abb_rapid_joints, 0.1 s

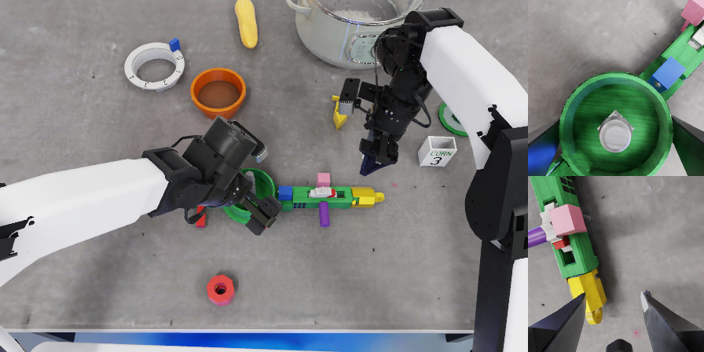R joints 13 129 114 -86 -15 -62, 374 -173 64, -27 21 -94, 91 -27 -32, 43. L joints -42 100 62 -19 -1 2, 318 24 49, 37 -34 -87, -68 -73 0, 84. Camera 4 -1 706, 46 0 -89, 3 -100 2
T_ROB_R: MoveAbsJ [13.1,129.0,114.2,-85.5,-15.5,-61.9], vmax, fine, tool0;
T_ROB_R: g_MoveTo 43.1;
T_ROB_L: MoveAbsJ [-42.4,100.2,61.7,-18.9,-0.8,1.9], vmax, fine, tool0;
T_ROB_L: g_MoveTo 83.7;

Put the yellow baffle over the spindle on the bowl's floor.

T_ROB_R: MoveAbsJ [14.4,127.6,113.4,-80.9,-10.9,-49.4], vmax, fine, tool0;
T_ROB_L: g_MoveTo 43.5;
